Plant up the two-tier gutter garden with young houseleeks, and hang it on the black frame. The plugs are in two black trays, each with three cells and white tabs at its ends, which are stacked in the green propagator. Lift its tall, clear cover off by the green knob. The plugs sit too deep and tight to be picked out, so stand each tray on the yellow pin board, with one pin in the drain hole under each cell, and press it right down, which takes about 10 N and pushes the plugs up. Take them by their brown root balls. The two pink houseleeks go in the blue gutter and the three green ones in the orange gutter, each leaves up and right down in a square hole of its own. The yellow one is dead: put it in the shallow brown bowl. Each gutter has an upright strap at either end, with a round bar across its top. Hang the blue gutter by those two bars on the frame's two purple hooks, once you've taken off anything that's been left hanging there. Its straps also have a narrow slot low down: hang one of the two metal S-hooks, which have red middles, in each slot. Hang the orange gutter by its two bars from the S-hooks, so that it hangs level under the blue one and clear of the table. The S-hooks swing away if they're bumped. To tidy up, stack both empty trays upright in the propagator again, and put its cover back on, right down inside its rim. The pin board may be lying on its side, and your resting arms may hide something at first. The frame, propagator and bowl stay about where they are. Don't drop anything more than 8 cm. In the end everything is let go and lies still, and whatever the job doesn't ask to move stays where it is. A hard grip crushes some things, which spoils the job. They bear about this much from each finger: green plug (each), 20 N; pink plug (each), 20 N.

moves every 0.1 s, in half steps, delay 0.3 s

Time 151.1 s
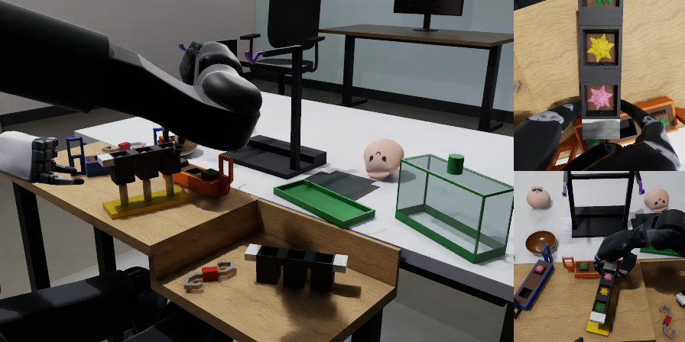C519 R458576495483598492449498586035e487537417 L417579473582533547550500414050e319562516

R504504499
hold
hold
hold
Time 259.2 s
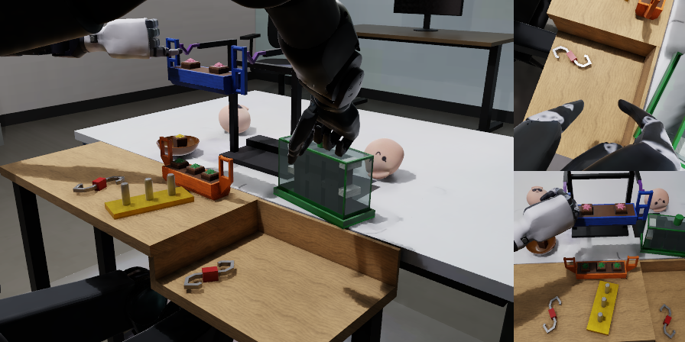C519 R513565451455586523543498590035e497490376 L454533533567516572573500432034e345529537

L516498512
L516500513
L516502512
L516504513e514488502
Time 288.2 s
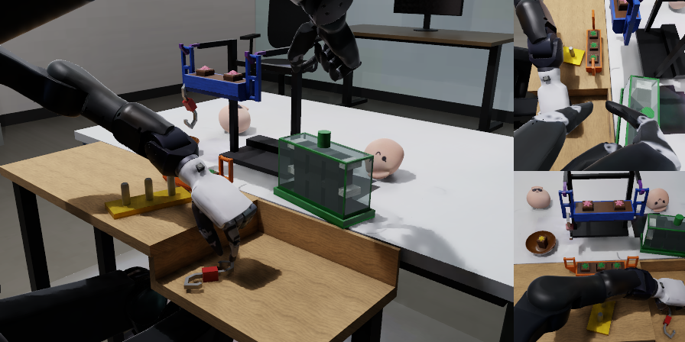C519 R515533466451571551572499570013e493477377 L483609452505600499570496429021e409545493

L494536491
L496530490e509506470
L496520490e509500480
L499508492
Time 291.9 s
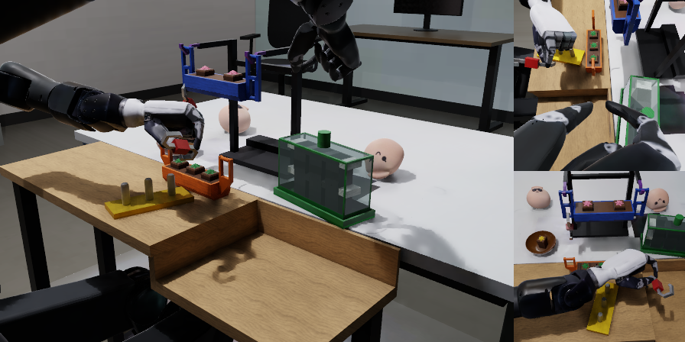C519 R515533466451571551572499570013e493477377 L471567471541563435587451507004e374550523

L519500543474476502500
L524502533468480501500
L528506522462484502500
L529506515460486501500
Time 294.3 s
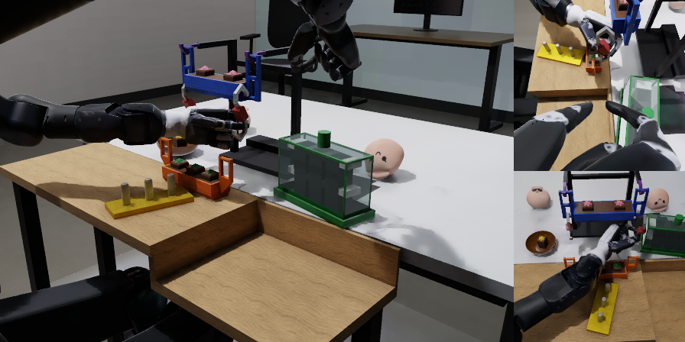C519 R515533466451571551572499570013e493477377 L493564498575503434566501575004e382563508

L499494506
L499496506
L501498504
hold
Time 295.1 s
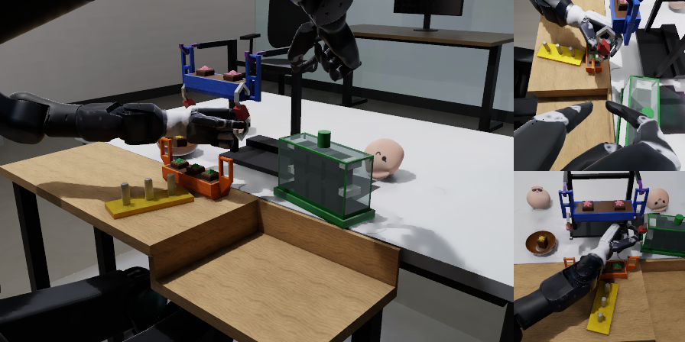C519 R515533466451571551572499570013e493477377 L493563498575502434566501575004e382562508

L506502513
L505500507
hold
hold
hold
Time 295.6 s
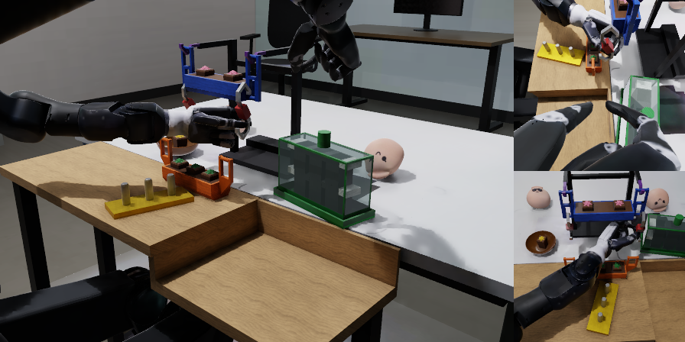C519 R515533466451571551572499570013e493477377 L494564500576502435565501576004e383561509

hold
L502500500500502498500
L504500501
L507502505
L509498505502502498500
L512498508
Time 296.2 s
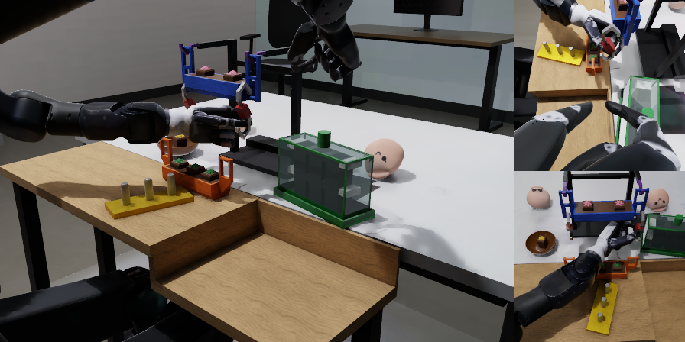C519 R515533466451571551572499570013e493477377 L494564501575502434566500575004e383561509

L512498510
L508498511
L506498509
L502498510
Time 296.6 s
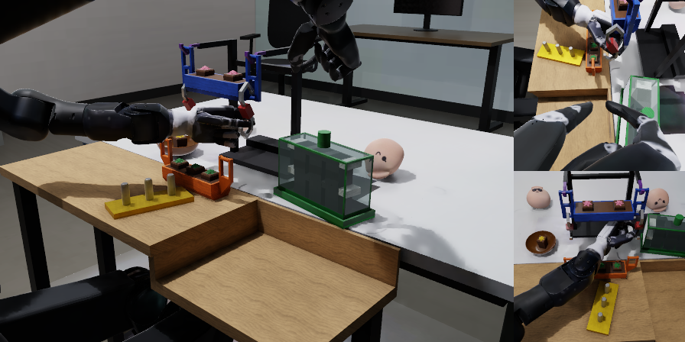C519 R515533466451571551572499570013e493477377 L496564502575501434566500575004e384560508

L500498510
L499498508
L501500508
L505502507
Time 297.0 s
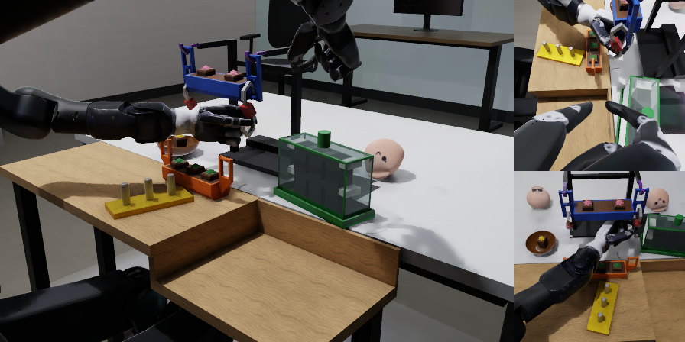C519 R515533466451571551572499570013e493477377 L496564504575501434566499575004e385559508

L509502507
L511500504
L512500500
L510502500
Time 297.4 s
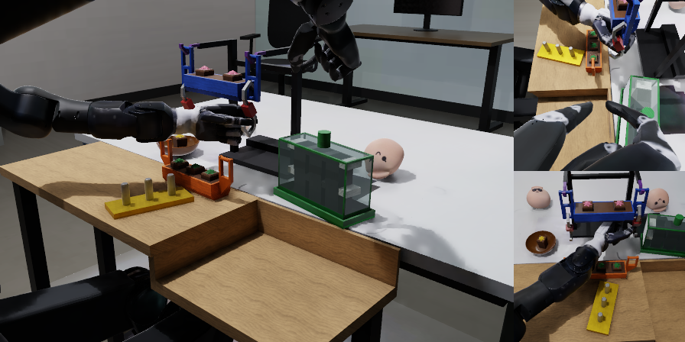C519 R515533466451571551572499570013e493477377 L497564506575501434566499575004e386559509

L510504498
L506506499
L504510497
L502514498
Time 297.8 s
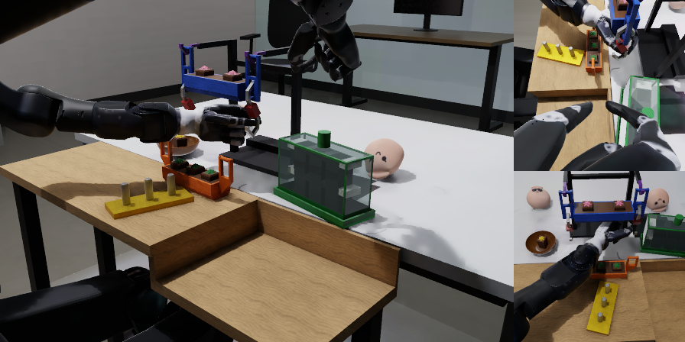C519 R515533466451571551572499570013e493477377 L499565507575501434566499575004e388558508

L499518496
L497518496
L497518496
L497520496
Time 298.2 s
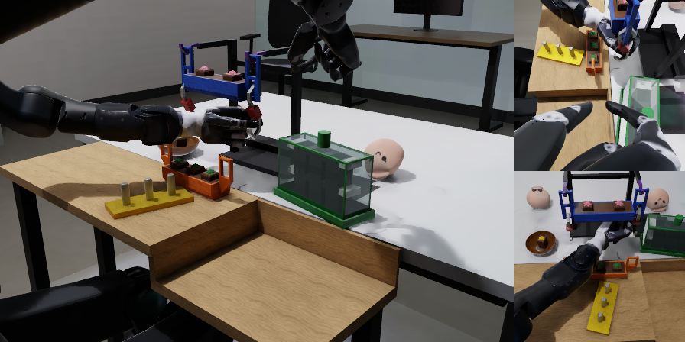C519 R515533466451571551572499570013e493477377 L499566507575501434566499575004e389558507

L497516494
L499512494
L499508496
L499506496
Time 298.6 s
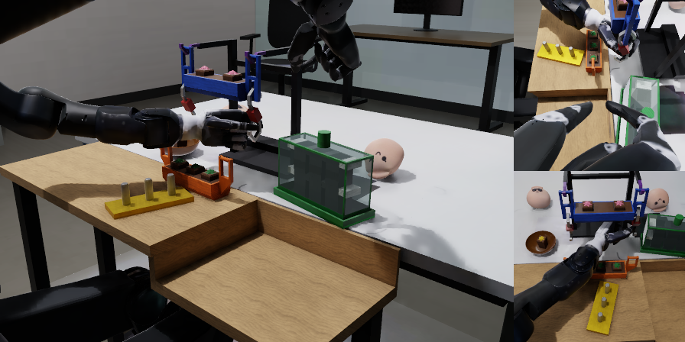C519 R515533466451571551572499570013e493477377 L499567507575500434566499575004e389559506

L497504496
L499504496
L498504498
L500502498
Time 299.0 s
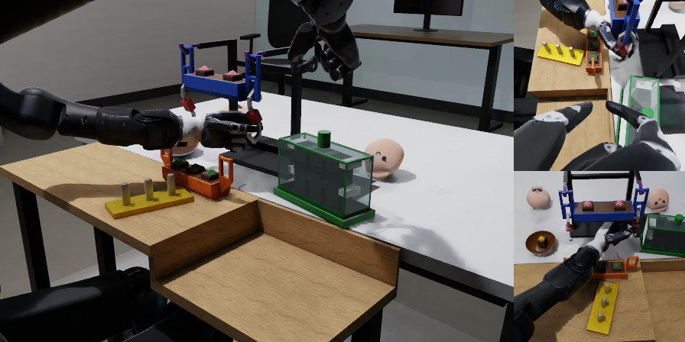C519 R515533466451571551572499570013e493477377 L499568507575500434566499575004e389559506

Le499508492
hold
L500504498
L500506498
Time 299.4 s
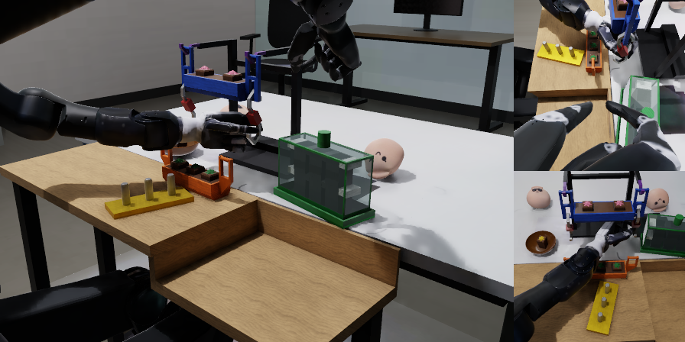C519 R515533466451571551572499570013e493477377 L499568507575501434566498575004e389559506

hold
hold
hold
hold
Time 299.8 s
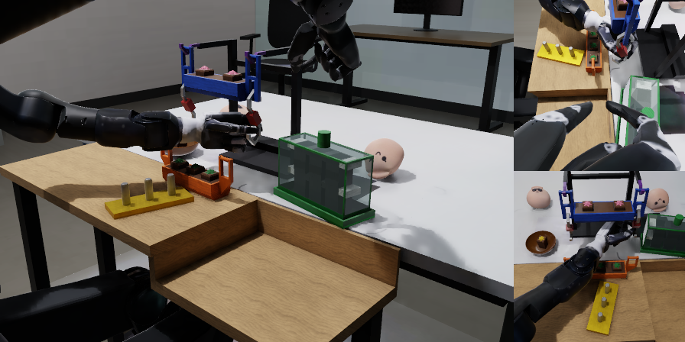C519 R515533466451571551572499570013e493477377 L499568507575501434566499575004e389560505

L500500500500500498518
L500500500500500498518
L500500500500500500510
hold
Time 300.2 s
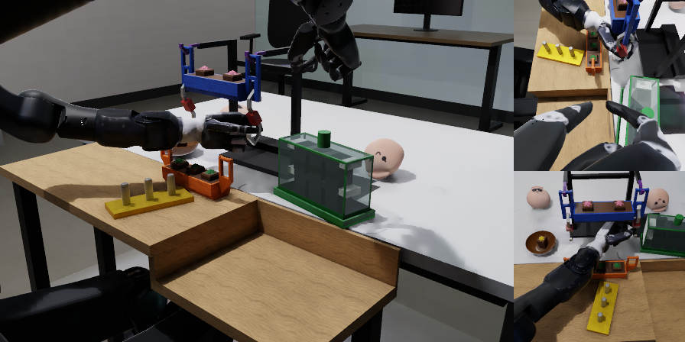C519 R515533466451571551572499570013e493477377 L499568507575500434566499575005e389560505

hold
hold
hold
L491500506
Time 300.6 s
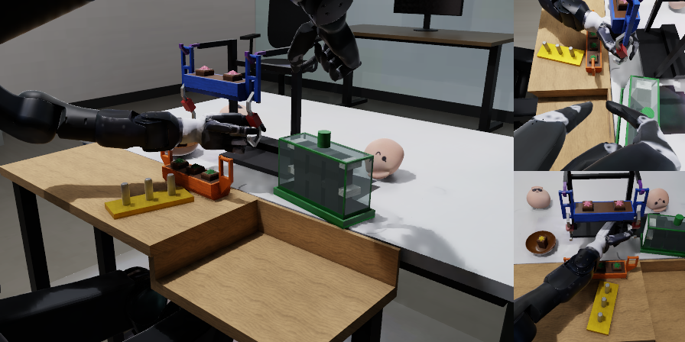C519 R515533466451571551572499570013e493477377 L499569507575500434566499575012e389560504

L483502509
L472506515
L465512522
L461512519506500501500
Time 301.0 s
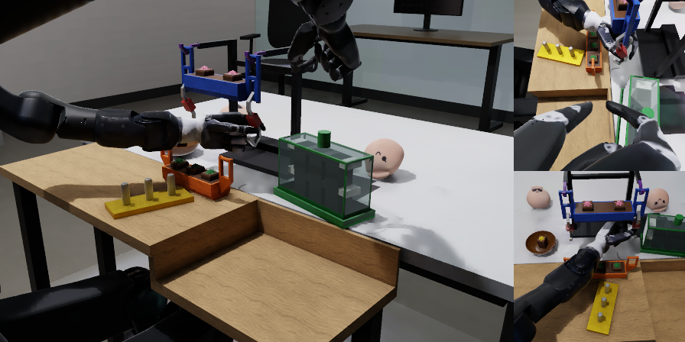C519 R515533466451571551572499570014e493477377 L499568506574500433567499574012e388561505

L458512515512500502500
L456508503525502502500
L454506493533504503500
L453504487537504502500
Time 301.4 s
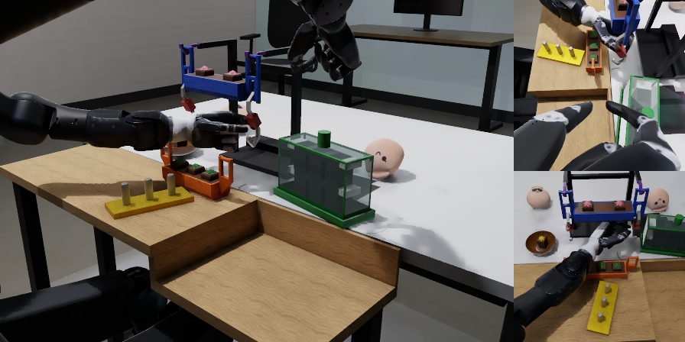C519 R515533466451571551572499570014e493477377 L493568508574501432568496574012e383562508

L455500487539504502500
L455500485539506502500
L455498485539506502500e457494523
L455498487539504502500e459494523
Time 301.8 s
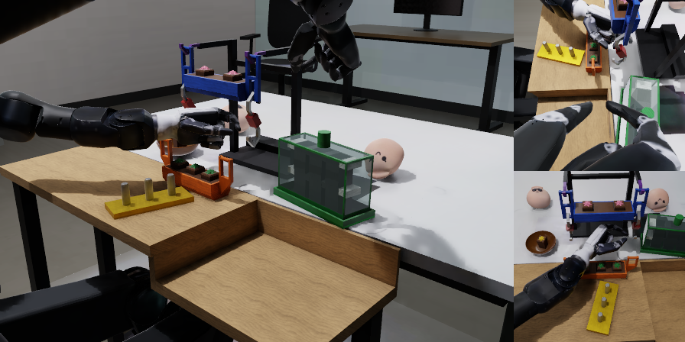C519 R515533466451571551572499570014e493477377 L486569505571517432570480568012e375562513

L455498485537504502500
L455498483539506502500
L457496485541506501500
L458496493540504499500
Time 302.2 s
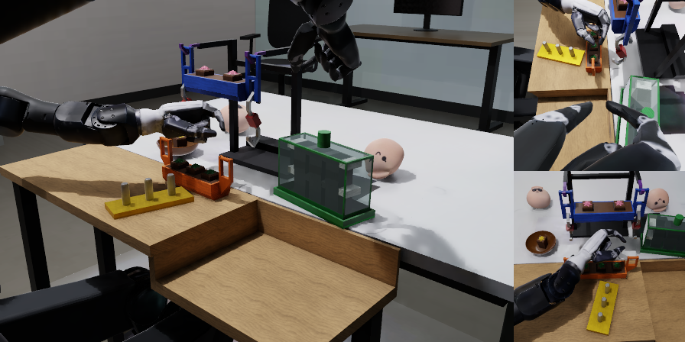C519 R515533466451571551572499570014e493477377 L478568500568536436573462557012e368560518

L460494501540502497500
L461494510540500495500
L463498518539500493500
L463500522539498493500
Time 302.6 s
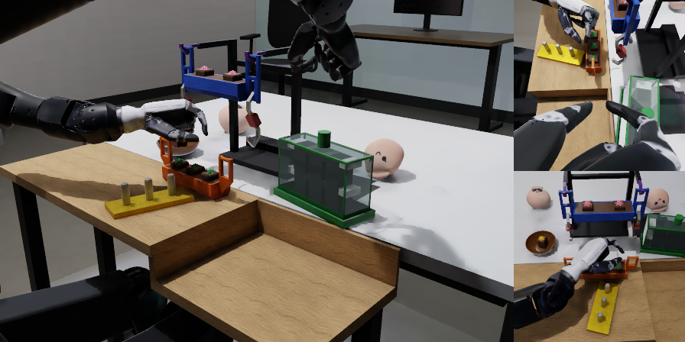C519 R515533466451571551572499570014e493477377 L470569496566552446575449542012e362557522

L463502524539496493500
L463498522539498493500
L461500523539498493500
L462498525541498493500e461494509
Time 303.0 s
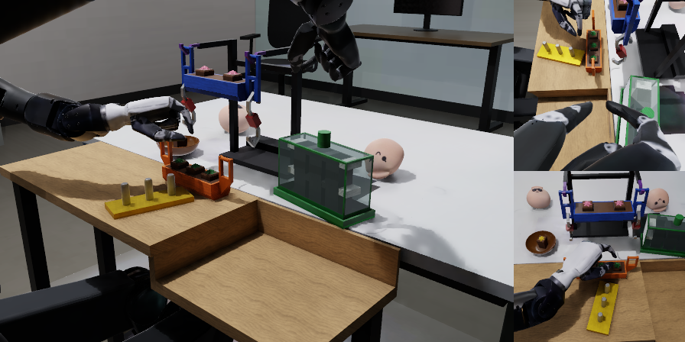C519 R515533466451571551572499570014e493477377 L463569498568562462572436525012e357554525

L463500524541498493500e458500503
L462506525537496494500
L457516521536496498500
L459510521538498496500
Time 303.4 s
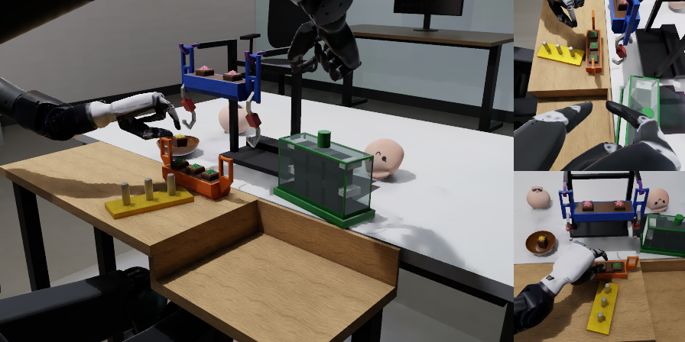C519 R515533466451571551572499570014e493477377 L457567501573566481568426504012e351551528

L461502523539498493500e452510494
L462504525539496493500e447518488
L456516517534496496500
L458526515535498500500
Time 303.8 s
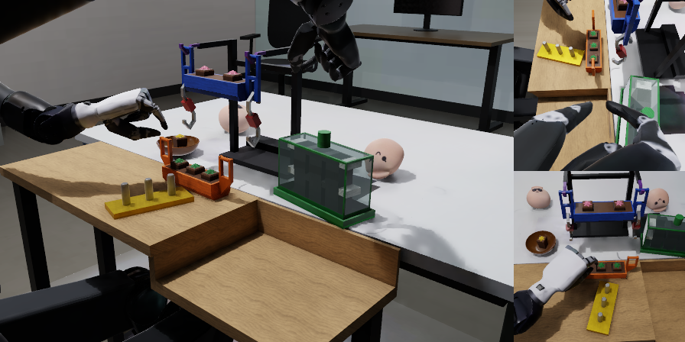C519 R515533466451571551572499570014e493477377 L450568505576565500564425483012e345550529

L463514522536496498500
L474514529538496500508e464514488
L481520530539496502508e467522483
L482536527536492506510
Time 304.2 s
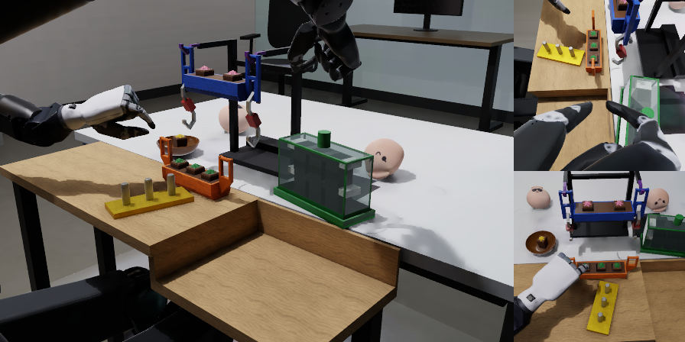C519 R515533466451571551572499570014e493477377 L444569508579559517561429464013e338551528

L483544521536492510508
L490532526537494506510
L493526532537494506508e485520484
L493526534539492506510e483526481
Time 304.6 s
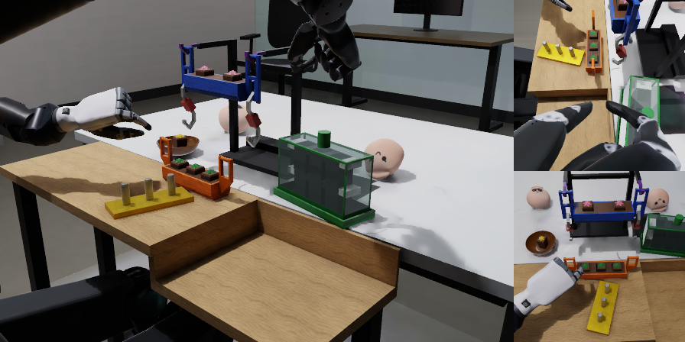C519 R515533466451571551572499570014e493477377 L441572512578552535562442447020e333553526

L490532526536492506508
L488542514532496509511
L493526517527496506509e489524482
L495518517523496502505e488530478
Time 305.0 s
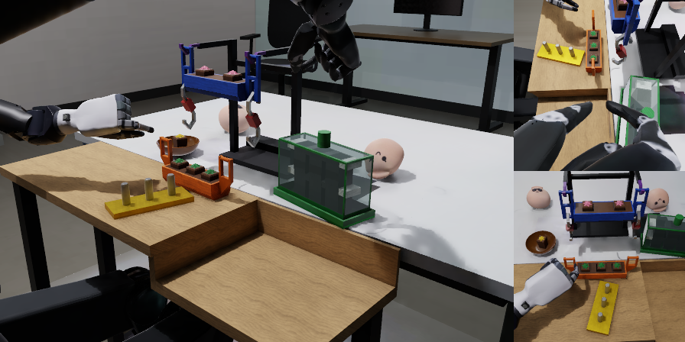C519 R515533466451571551572499570014e493477377 L439574519575540552566461435029e331555525

L493522507509496503500
L494528501507498505508
L497518507513498504508
L498514511517496503505e493522481
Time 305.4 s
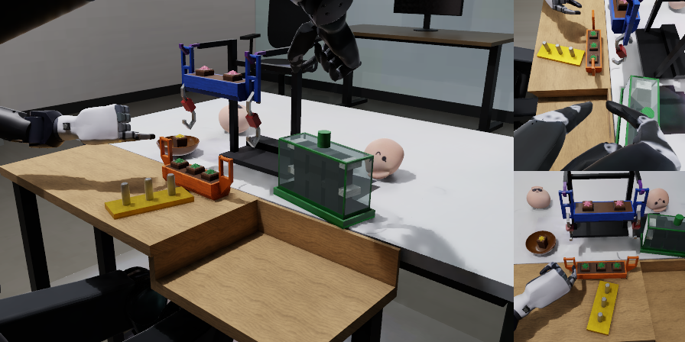C519 R515533466451571551572499570014e493477377 L438578522573531561568475431037e329558523

L496514511517496503500e492526477
L495520505509498503500
L495522497
L498510498
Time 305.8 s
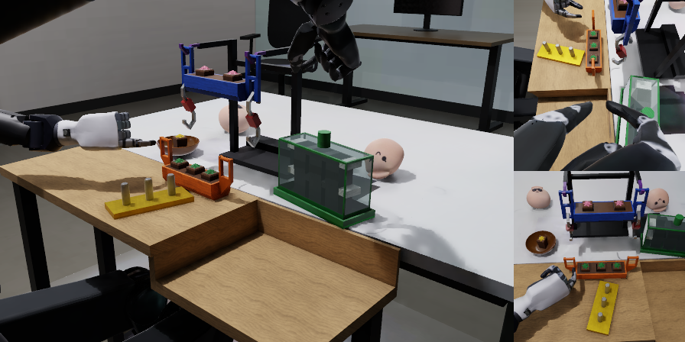C519 R515533466451571551572499570014e493477377 L438579524572525565569484430041e329560521

L500504498
hold
hold
L501506506511498502507
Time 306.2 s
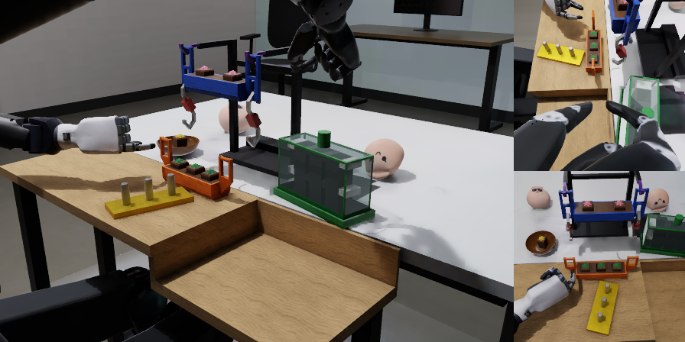C519 R515533466451571551572499570014e493477377 L437581524571524566570487430041e328562519

L502510510517498503507
L504512512517496503505
L504506512512498502500e502516488
L508504509508498501500e506520485
L511506506506498499500
L512512502506500501500
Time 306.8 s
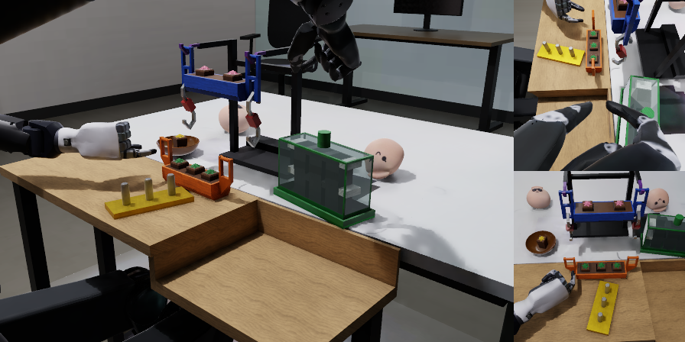C519 R515533466451571551572499570014e493477377 L437584526570519569571496430045e329562519

L509504503
L504498501
L502496500
hold
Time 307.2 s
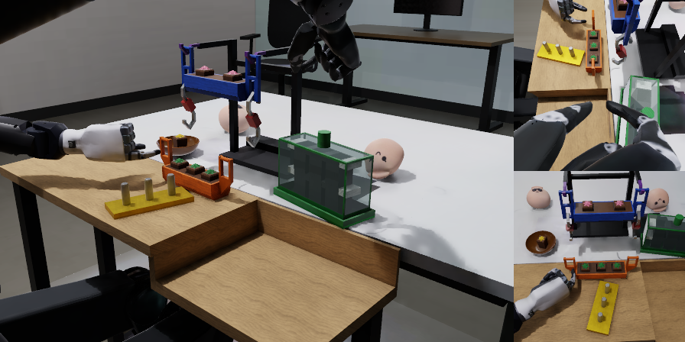C519 R515533466451571551572499570014e493477377 L439585527569515571572499430045e330565517

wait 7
L508500501
L517500503
L527500506
L531500505
L531500505
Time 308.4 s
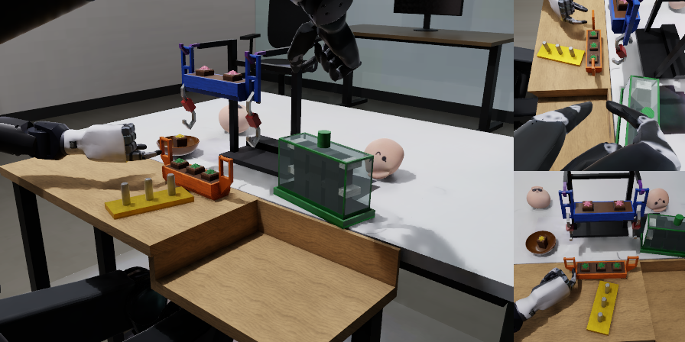C519 R515533466451571551572499570014e493477377 L440585527569515571572499430046e331565517

L531500503e527514491
L525502502e523514490
L520502501
L512506498498500502496
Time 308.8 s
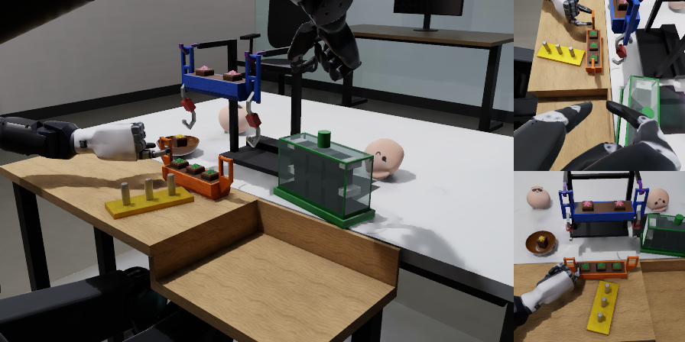C519 R515533466451571551572499570014e493477377 L445584529569514571571499430046e336565517

L506504499
hold
hold
hold
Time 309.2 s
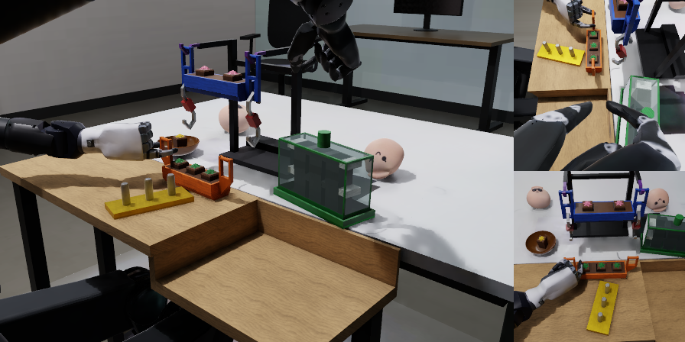C519 R515533466451571551572499570014e493477377 L448584529569514571571499430046e339567516

L500502502500498502460
L500500502500498500460
L500500500500500500471
L500500500500500500471
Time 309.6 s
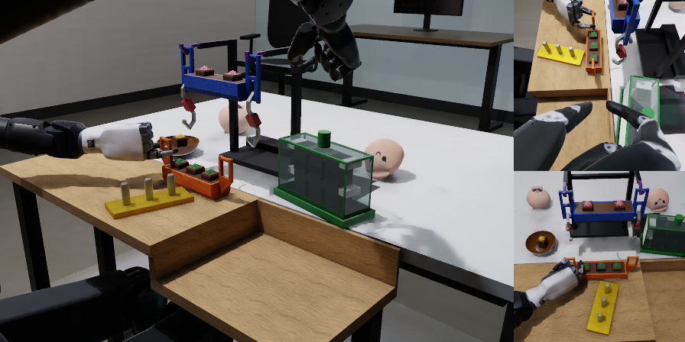C519 R515533466451571551572499570014e493477377 L448584529569515571571499430040e339567516

L500500500500500500471
L500486500
L500472500
L502452502
L505436507500498498490
L517432515501496494490
